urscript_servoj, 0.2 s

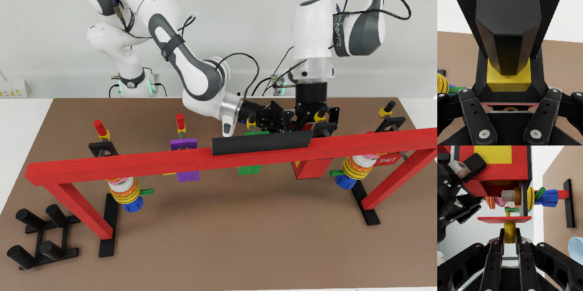R joints 21 23 24 -102 139 144 -64, 545 204 267, 40 92 -1, 0 -1 -100, 19. L joints -70 -7 45 -117 37 145 130, 643 219 308, 65 5 -76, 8 -100 0, 67. Camera 1047 -42 876, -58 3 -81, 3 100 2
servoj([0.3745, 0.3941, 0.4184, -1.7804, 2.4230, 2.5198, -1.1224]) # right
rq_move(201) # right
servoj([-1.2273, -0.1248, 0.7856, -2.0425, 0.6445, 2.5254, 2.2726]) # left
rq_move(59) # left

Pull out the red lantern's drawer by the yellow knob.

servoj([0.3706, 0.3484, 0.4351, -1.8464, 2.4723, 2.5045, -1.1588]) # right
rq_move(255) # right
servoj([-1.2273, -0.1248, 0.7856, -2.0422, 0.6445, 2.5244, 2.2745]) # left
rq_move(178) # left
